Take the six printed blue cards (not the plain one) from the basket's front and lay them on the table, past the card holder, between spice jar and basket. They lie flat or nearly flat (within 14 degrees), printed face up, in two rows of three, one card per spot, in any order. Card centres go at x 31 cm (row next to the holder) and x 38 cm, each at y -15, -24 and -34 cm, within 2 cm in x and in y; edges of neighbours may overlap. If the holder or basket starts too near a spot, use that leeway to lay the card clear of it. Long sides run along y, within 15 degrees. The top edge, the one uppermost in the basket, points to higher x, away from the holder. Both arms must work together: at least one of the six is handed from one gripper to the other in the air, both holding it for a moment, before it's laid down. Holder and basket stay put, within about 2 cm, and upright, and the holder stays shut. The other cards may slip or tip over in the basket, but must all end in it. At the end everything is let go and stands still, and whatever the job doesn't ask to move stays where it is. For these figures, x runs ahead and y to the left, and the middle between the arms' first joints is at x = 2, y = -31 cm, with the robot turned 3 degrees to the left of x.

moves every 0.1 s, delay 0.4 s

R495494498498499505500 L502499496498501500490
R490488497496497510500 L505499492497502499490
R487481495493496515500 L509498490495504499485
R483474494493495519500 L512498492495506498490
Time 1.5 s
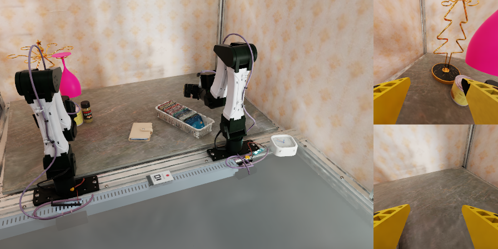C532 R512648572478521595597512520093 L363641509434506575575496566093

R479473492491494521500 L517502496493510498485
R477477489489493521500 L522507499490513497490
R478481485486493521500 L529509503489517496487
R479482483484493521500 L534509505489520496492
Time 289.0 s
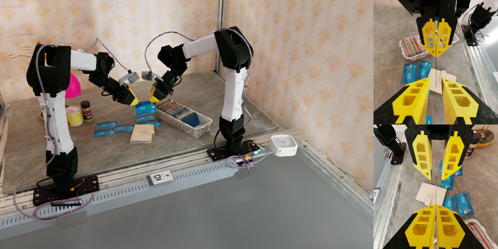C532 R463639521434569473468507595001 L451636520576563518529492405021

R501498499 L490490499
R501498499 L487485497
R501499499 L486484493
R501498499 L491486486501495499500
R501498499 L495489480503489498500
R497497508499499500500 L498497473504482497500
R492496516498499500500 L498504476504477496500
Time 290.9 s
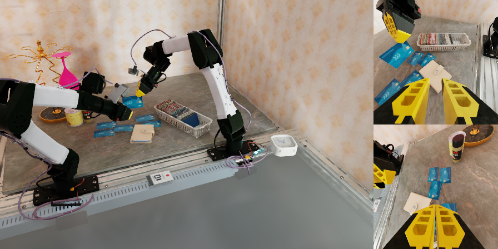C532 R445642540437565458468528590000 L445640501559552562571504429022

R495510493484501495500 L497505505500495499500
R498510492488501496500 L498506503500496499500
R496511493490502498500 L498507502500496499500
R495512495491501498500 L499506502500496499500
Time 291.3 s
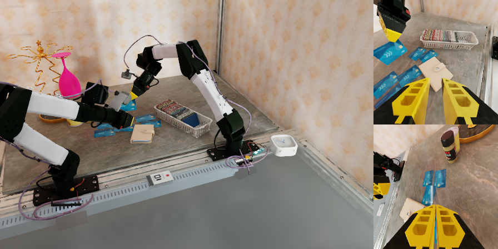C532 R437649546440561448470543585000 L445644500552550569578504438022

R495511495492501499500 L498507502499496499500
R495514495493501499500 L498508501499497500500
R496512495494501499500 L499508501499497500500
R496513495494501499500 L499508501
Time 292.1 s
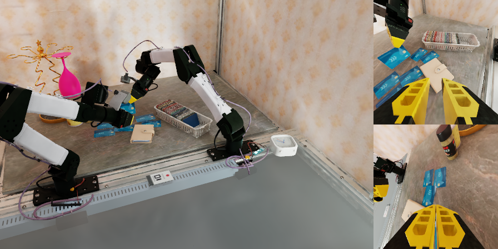C532 R436653545441558444472551581000 L444643500552549570579504439022

R495508496 L499508501
R496508496497500500500 L499508501
R496508496497500500500 L500506500
R496508496497500500500 L500502500
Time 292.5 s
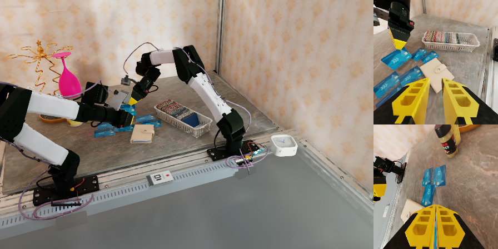C532 R437655545442558443473552581000 L444643500551549570579504439022

R496508496497500500500
R496508496497500500500
R496508496497500499500
R497507497497500499500
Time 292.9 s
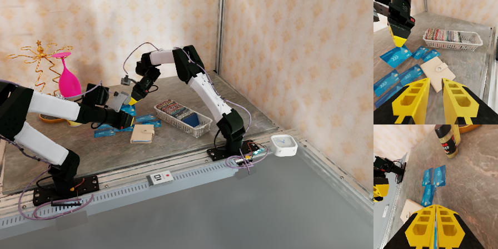C532 R437655545442558443473552581000 L444645501550550571581503441022

R499506498
R499502500
hold
hold
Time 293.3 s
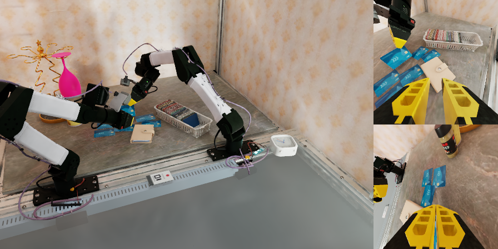C532 R436656544442558443473552581000 L444645501550550571581503441022

R499505498498500499500
R499510497
R499512496498499498500
R500512496498499498500
R500509497
R500506498
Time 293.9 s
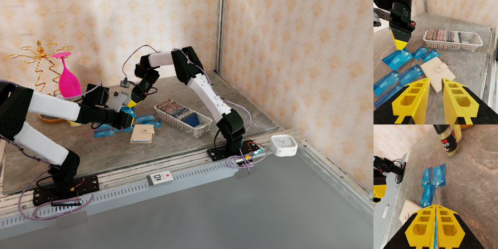C532 R436657544443558442473554580000 L444645501550550571581503441022

R500502499
R501500500
R501500500499500500526
R501500500499500500526
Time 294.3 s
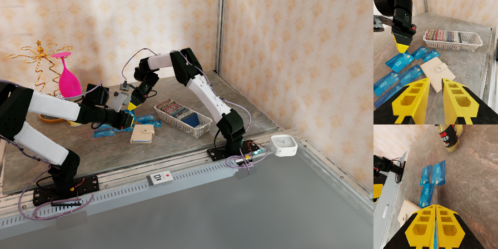C532 R436661543444558441474555579000 L444645501550550571581503441022

R500500500499500500518
hold
hold
hold
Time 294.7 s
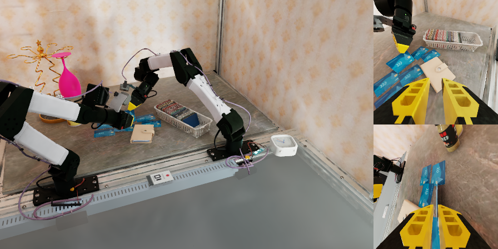C532 R436661543444558441474555579017 L444645501550550571581503441022

R501500500499500500527
R501500500500500500527
R501499500500500500514
hold
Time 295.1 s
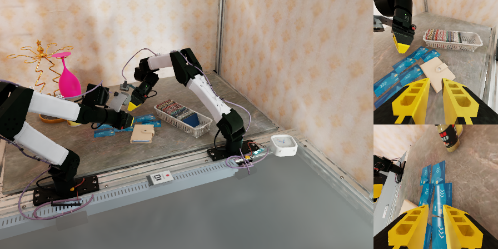C532 R436661543444558441474556579026 L444645501550550571581503441022

hold
hold
R500494503
R499490507
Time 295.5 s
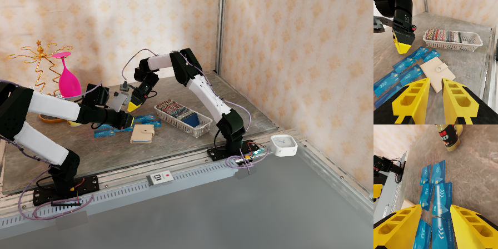C532 R435661543444557440474556579052 L444645501550550571581503441022

R500482506
R503477503
R510471498498500498500
R513466497
R517461496
R520453496
R523448496
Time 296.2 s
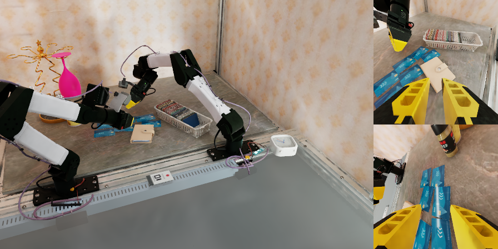C532 R434657544443557441473555579052 L444645501550550571581503441022

R525442495503500503500
R525442494504500503500
R526450492503499502500
R520465493
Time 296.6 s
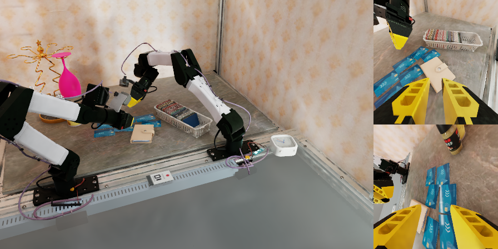C532 R437654542446557438475559577052 L444645501550550571581503441022

R516477495
R513482496
R512482497
R511483498
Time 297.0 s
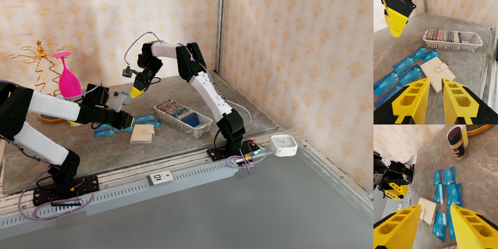C532 R441642542444557440474557578052 L444645501550550571581503441022

R511482498
R511482498
R511482498
R511482498
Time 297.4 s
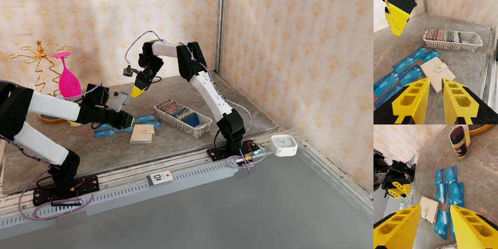C532 R442642541445557439474558577052 L444645501550550571581503441022

R510482499
R510482499
R510482499
R510481499
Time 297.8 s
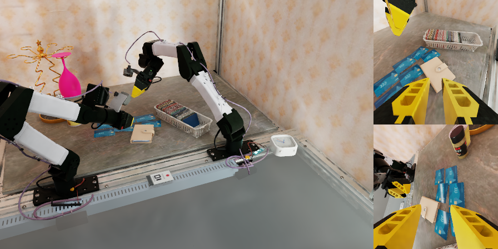C532 R442642541445557439474558577052 L444645501550550571581503441022

R500500500500500500500
hold
hold
R501499502
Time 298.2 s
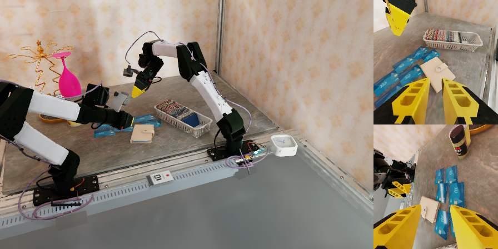C532 R442642541445557439474558577052 L444645501550550571581503441022

R501499502
R501499501
hold
R501499502
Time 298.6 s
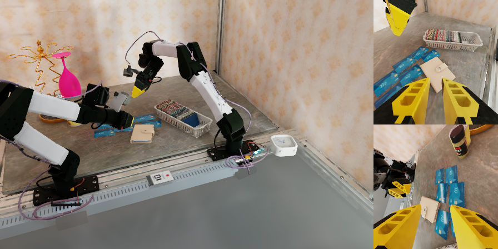C532 R442642541445557439474558577052 L444645501550550571581503441022

R501499502
R501499502
hold
hold
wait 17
done
